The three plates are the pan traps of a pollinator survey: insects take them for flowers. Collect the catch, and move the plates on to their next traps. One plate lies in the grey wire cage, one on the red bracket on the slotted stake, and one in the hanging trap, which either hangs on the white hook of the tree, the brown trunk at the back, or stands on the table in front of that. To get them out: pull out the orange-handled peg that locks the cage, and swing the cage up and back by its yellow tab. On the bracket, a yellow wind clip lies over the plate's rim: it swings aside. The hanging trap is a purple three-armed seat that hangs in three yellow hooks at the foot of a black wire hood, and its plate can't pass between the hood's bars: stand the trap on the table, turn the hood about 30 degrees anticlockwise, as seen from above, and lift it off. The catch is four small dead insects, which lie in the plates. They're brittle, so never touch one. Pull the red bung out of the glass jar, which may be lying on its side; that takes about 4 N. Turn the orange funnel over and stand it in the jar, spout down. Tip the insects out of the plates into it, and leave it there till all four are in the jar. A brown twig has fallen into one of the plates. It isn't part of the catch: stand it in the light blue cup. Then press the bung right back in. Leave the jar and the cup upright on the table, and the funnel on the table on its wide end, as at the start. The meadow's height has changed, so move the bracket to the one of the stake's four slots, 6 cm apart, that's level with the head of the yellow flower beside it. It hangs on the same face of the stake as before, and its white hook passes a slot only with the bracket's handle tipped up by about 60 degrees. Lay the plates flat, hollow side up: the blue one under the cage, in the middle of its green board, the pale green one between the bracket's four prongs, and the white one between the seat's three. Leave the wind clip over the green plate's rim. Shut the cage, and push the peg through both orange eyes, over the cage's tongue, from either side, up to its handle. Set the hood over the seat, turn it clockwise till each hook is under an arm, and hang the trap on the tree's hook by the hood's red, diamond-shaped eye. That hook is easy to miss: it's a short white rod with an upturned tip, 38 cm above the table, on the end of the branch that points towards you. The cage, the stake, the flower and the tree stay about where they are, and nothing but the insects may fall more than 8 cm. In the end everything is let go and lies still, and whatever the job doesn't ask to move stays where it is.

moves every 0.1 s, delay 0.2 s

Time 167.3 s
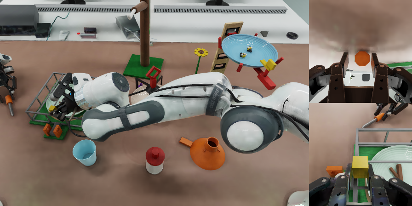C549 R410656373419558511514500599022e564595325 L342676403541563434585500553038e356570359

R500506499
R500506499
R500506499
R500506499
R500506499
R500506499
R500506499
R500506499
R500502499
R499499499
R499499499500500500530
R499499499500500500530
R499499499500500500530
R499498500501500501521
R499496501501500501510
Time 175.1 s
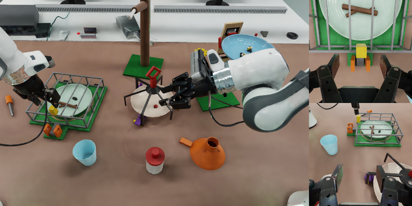C549 R514621364416553510511500599052e650529338 L409647372505599516599498487067e371511276

R515517499499502494500 L502515501503501502500
R515517499499502494500 L503512501503501502500
R515517499499502494500 L504510502504501501500
R515517499499502494500 L505510502504501501500
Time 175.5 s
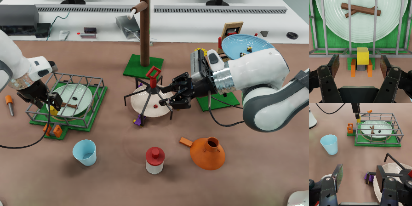C549 R514621364416553510511500599052e650529338 L409652373504599516599498487067e374511282

R513514499499503494500 L505510502504501501500
R509510500500502496500 L505508501503501501500
R505505500501502497500 L505505500503501501500
R502503500 L505502500503501501500
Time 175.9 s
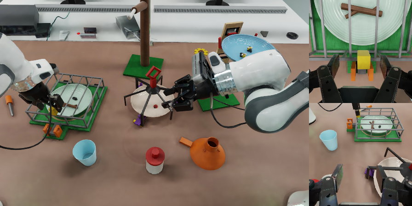C549 R517624364418556510512501599052e651529338 L409655374503599516599499487067e375511286

L505500501503501501500
L505499501504501501500
L505499501504501501500
L505499501503501501500
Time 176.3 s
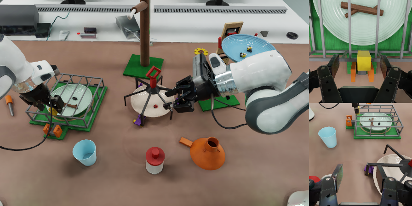C549 R518626364419557511513500599052e650527336 L409656374503599516599499487067e376511287

L505499500503501500500
L505500500503501500500
L505500500503501500500
L505500500503501500500
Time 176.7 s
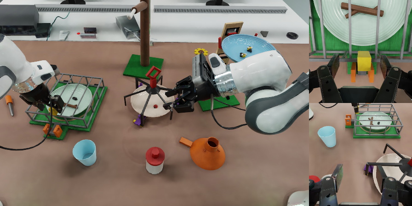C549 R518626364419558511513500599052e650527336 L409656374503599516599499487067e376511287

L505500500503501500500
R498499499 L505500500503501500500
R498499499 L504500499
R498500499e503503503 L503501498
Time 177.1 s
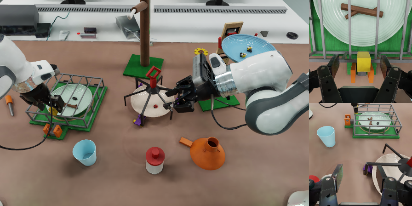C549 R518626364419558512514499599052e649526335 L409656374503599517599499487067e376511287

R498500499e503503503 L500501497
R498499499 L499501497
R498499498 L498500497
L498500497
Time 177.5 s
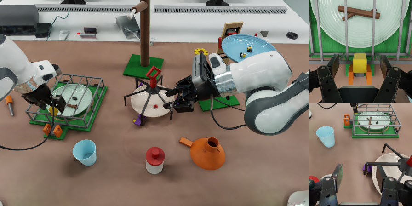C549 R518626364420558513515499599052e649526335 L410656375503598518599499487067e376511288

L498500497
L499500497
L499500497
L499500497
L499500498
L499500498
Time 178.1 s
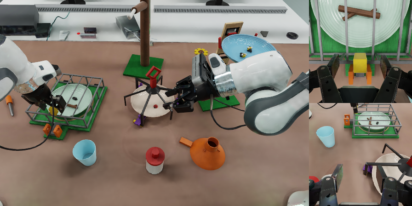C549 R518626364420558513515499599052e649526335 L410656375503598518599499487067e376511288

L499500498
L499499498501500500460
L499499498500500500460
L499499498500500500460
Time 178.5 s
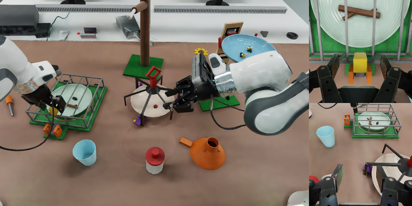C549 R518626364420558513514498599052e649526335 L410656374503598518599499487067e376511288

L499499499500500500460
L499499499500500500467
L499499499500500500474
L499499499500500500480
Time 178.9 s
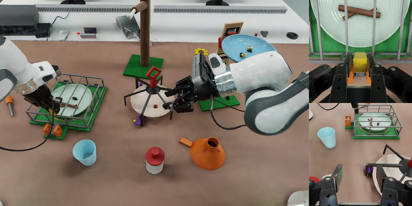C549 R517625364419557512514499599052e650527336 L410656374503598519599499487024e376511288

R501501502 L499499499500500500480
R501501502 L499499499500500500480
R501501502
R501500502
R501500502
R501500502
R501500502 L499489502
R501500502 L500480506
R501500502 L501466512
R501500502 L502452518
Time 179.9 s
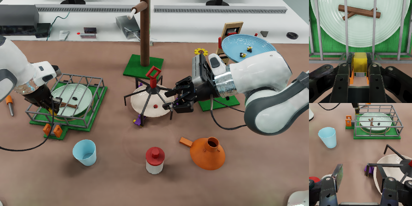C549 R517625363419557511514500599052e650527336 L410656374503598518599500487021e376511287

R501500502 L504443525
R501500502 L505438529
R501500502 L506440534
L506443537
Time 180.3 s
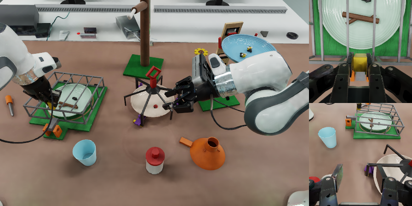C549 R517625363419557511514500599052e650527336 L410648378501598518599502487021e375511283

L507448539
L509451542
L510455545500501497490
L511458548499501497490
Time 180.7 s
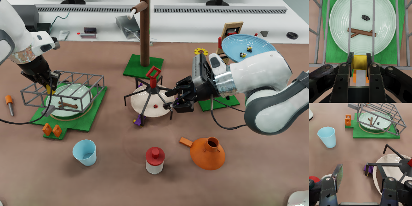C549 R518625364419558512514500599052e650527336 L411635387500598519599502487021e373511280

L512463552498501497490
L513466555498501497490
L511474546499501497490
L512477548499501497490
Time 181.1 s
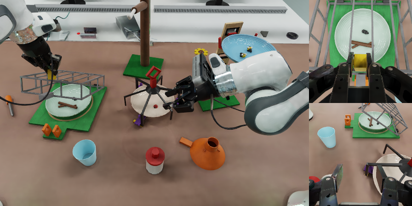C549 R518625364419558512514500599052e650527336 L412625398500598520599502487021e374511283

L512480551499501497490
L510484544499501497490
L511486550499502497490
L512487554499502497490
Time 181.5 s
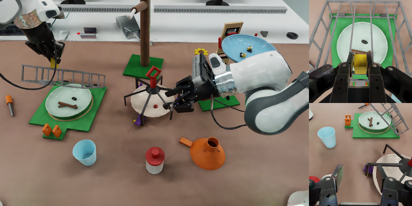C549 R518625364419558512514500599052e650527336 L414620406500598519599502488021e376511289

L511491547499501497490
L512493552499501497490
L512496555499501497490
L511498547499502497490
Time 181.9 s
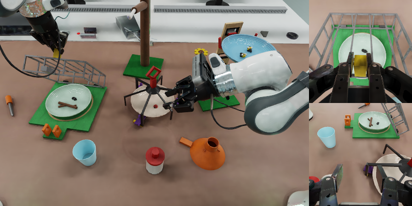C549 R517625364419558512514500599052e650527336 L415616418500598520599503487021e378512298

L511501551498502497490
L512504555498501497490
L511505546498501497490
L512508551498501497490
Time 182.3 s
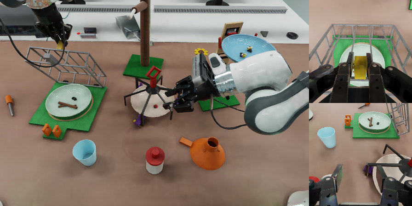C549 R517625364419558512514500599052e650527336 L417614428500598520599503487021e381514306

L513511553498502497490
L511511545498502497490
L512515547498502497490
L512517546498501498490
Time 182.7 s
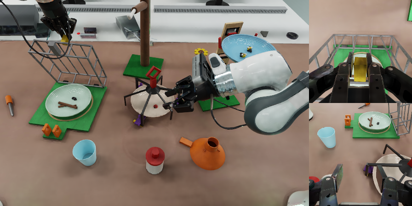C549 R517625364419558512514500599052e650527336 L418614439500598520599502488021e383518315

L511516538498501498490
L510517536498502498490
L509518533498502498490
L508517526497502498490
